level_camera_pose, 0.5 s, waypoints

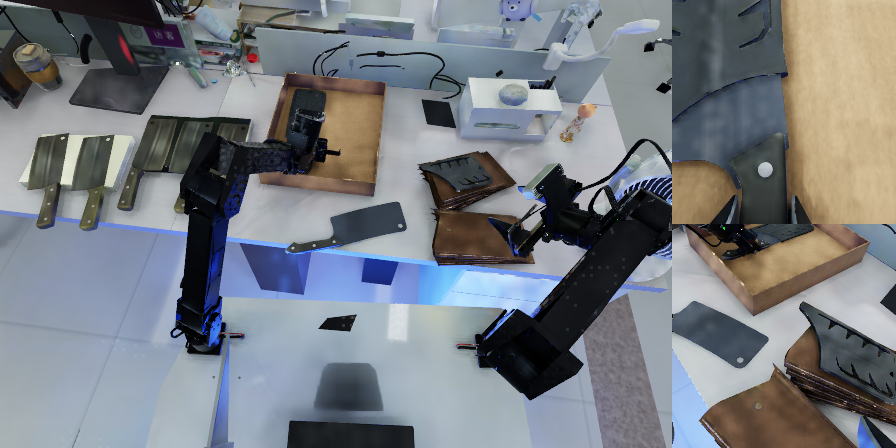R 317 601 382, -56 49 66, 72 -10 69, 87. L -63 824 718, 12 66 74, 99 1 -17, 25. Camera 847, 0 87 50, 100 0 0
R579650346444549566572490569087 L484706429512566574599501483025

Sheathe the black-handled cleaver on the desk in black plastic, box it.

R579650346444549566572490569088 L482709426508571570599504484039
